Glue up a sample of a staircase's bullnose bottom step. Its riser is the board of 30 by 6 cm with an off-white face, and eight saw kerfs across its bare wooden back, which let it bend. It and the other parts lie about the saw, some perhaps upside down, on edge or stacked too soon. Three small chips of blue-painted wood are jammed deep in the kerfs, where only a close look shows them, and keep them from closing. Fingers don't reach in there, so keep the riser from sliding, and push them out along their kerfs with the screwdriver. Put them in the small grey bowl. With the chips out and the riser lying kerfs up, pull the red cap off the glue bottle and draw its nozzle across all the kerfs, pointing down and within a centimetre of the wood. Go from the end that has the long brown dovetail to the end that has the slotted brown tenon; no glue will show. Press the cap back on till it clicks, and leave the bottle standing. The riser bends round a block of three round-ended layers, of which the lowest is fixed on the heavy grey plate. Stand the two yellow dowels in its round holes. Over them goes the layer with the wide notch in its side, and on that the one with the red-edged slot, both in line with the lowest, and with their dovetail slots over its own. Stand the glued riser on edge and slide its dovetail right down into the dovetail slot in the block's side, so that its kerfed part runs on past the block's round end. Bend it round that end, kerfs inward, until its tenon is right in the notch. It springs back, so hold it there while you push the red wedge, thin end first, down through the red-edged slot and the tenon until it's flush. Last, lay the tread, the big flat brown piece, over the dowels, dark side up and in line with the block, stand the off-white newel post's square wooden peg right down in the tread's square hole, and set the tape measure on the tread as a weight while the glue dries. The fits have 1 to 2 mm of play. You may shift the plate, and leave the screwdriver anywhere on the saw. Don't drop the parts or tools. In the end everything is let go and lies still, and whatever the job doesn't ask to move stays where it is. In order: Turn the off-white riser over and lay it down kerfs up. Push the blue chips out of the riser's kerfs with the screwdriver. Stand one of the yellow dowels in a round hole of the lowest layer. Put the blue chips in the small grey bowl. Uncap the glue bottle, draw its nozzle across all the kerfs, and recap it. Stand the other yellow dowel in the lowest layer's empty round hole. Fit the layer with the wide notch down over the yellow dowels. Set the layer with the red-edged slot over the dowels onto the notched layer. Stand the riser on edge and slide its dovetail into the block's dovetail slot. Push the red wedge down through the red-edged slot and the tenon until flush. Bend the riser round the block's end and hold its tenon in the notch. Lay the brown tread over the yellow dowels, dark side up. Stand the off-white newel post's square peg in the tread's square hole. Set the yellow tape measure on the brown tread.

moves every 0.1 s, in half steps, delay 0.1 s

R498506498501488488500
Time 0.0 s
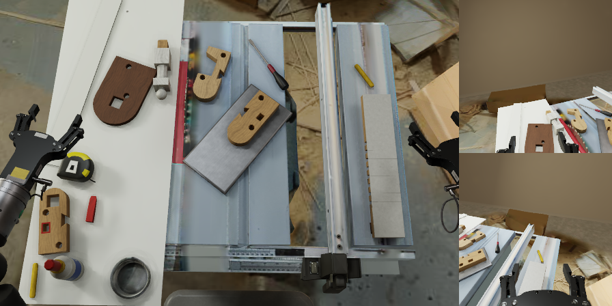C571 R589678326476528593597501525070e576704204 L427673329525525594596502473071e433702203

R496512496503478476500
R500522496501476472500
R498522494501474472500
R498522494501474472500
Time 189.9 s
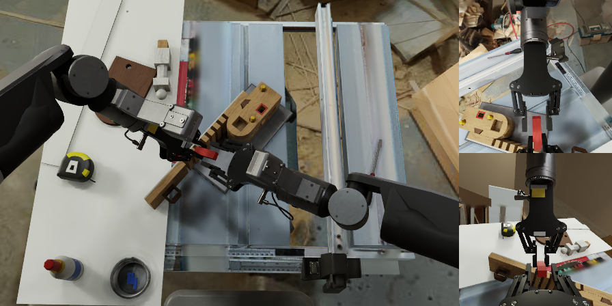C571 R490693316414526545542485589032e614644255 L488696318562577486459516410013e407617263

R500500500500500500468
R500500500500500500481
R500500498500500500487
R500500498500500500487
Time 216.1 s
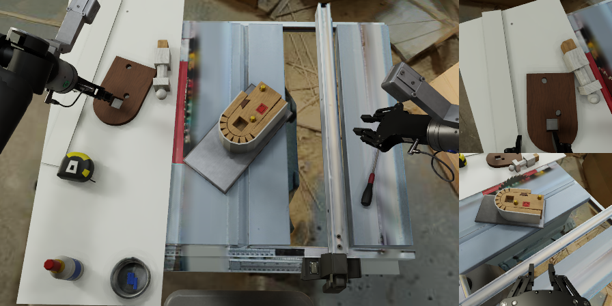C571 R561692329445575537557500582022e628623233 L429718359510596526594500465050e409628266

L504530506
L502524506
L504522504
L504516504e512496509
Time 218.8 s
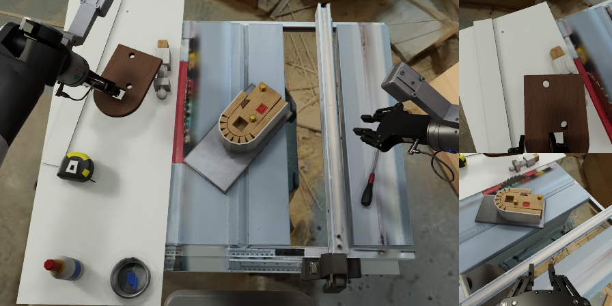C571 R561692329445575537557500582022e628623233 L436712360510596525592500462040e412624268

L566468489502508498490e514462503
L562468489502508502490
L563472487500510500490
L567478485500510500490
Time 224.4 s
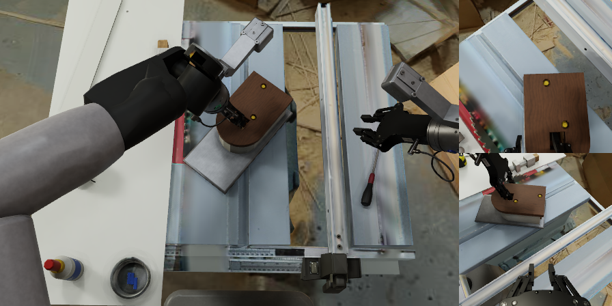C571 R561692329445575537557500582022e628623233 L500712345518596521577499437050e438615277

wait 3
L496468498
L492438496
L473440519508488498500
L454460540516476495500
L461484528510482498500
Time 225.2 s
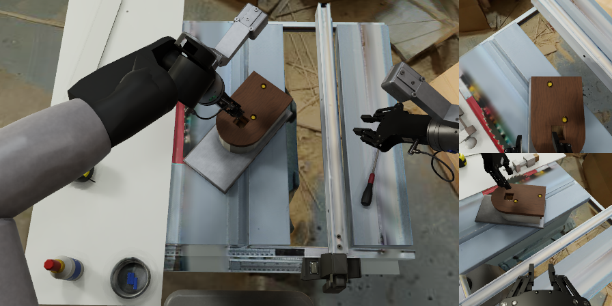C571 R561692329445575537557500582022e628623233 L497703347518595525581500441050e434611276

L461494528510482498500
L454498540516474495500
L457500530512480497500e466524496
L461504528510482498500e466532498
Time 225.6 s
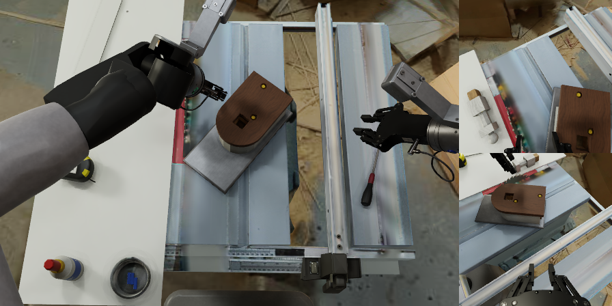C571 R561692329445575537557500582022e628623233 L488701355515591538589504455050e429611274

L458504536512474493500
L463504528510480494500
L463504530510480496500
L454506540514474495500e476538497
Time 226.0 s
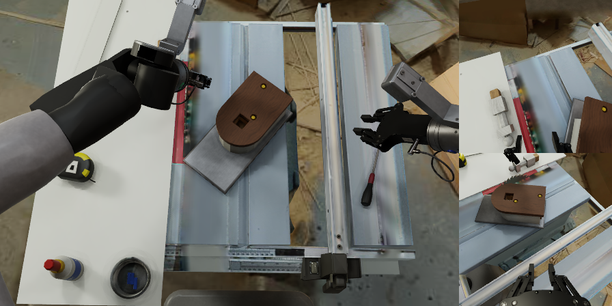C571 R561692329445575537557500582022e628623233 L480701362512587547595504469050e424616273

L461508530510480496500e476542497
L467526524508482494500
L463536532512480495500
L457542530510480498500
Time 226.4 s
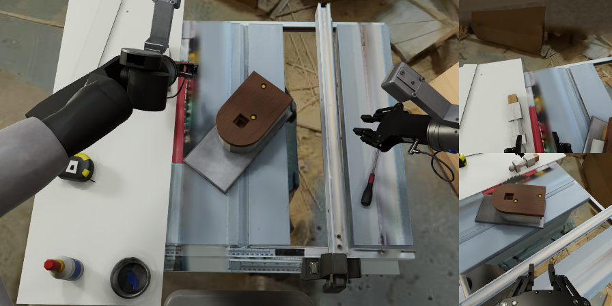C571 R561692329445575537557500582022e628623233 L472703369507582557599502484050e420623273

L465542522506484498500e496546502
L475538517506488498500e496546502
L484536511504490496500
L486528509502492498500
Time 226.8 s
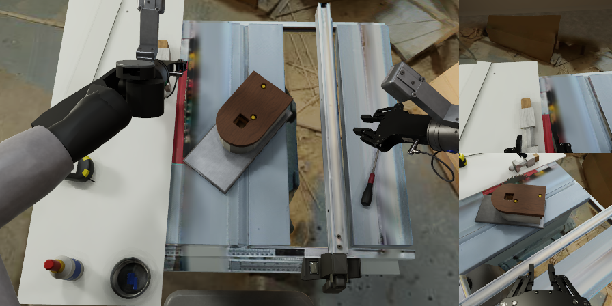C571 R561692329445575537557500582022e628623233 L466710374502579562600501495050e420630274

L490520508502494500500
L492516506
L494514504502496500500
L492514504e498522498
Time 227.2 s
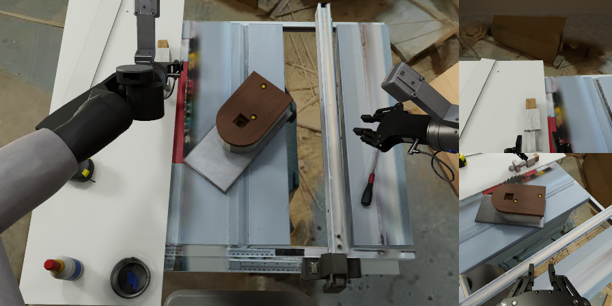C571 R561692329445575537557500582022e628623233 L464714376500577563600500499050e421633274

L494514502502496500500e498522498
L492514502
L494510502
L498506502
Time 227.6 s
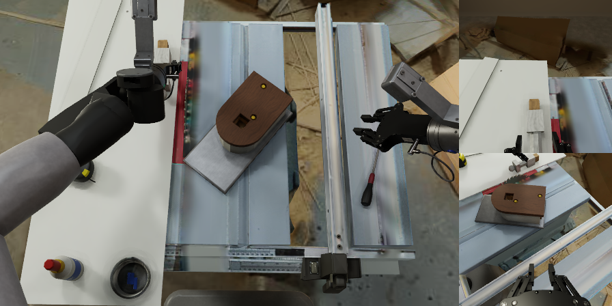C571 R561692329445575537557500582022e628623233 L463716377499577564600500501050e421636274

hold
hold
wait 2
L498516510
L499526520
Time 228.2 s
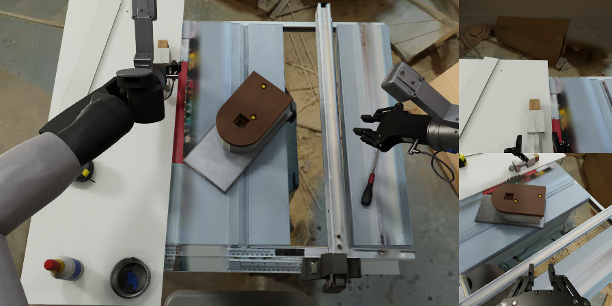C571 R561692329445575537557500582022e628623233 L463717378499577564600500501050e421637274

L497530518
L499524514500498500500
L498516508
L500512508
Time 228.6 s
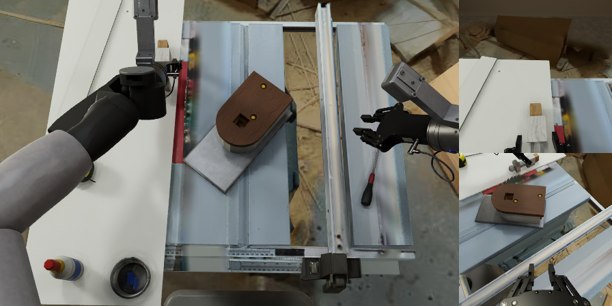C571 R561692329445575537557500582022e628623233 L462722381499576565600500502050e425640276

L498512510
L498514508
L498512506
L500512506
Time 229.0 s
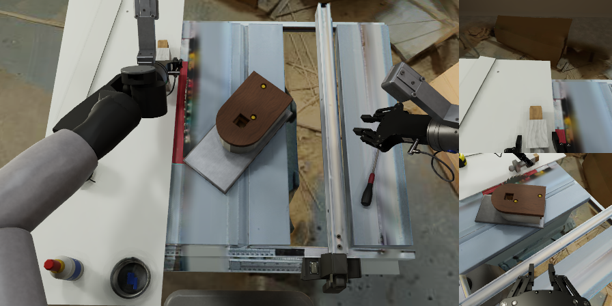C571 R561692329445575537557500582022e628623233 L462724383499576565600500502050e428641276

L500512508
L500510504
L498504500
hold
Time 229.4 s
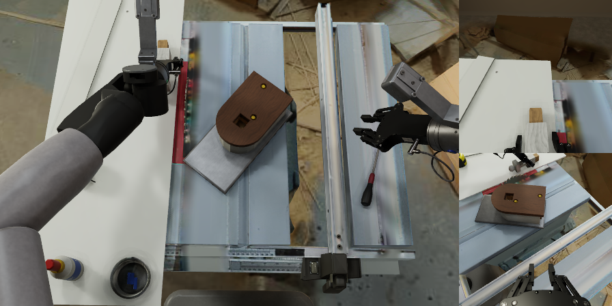C571 R561692329445575537557500582022e628623233 L462725384499576565600500502050e429642277

hold
hold
L498502498498500500460
L500500500500500500460
L500500502500500500462
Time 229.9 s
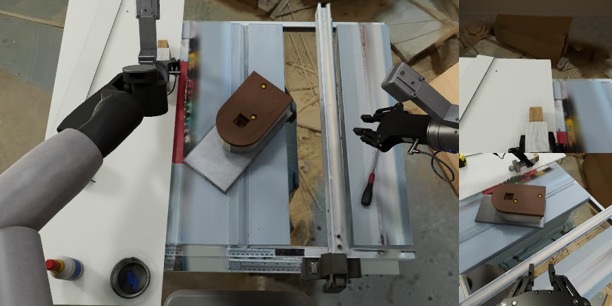C571 R561692329445575537557500582022e628623233 L462726384499577564600500502036e429643277

L500500500500500500467
L500500500500500500467
L500500500500500500467
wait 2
L500468500
L500438500
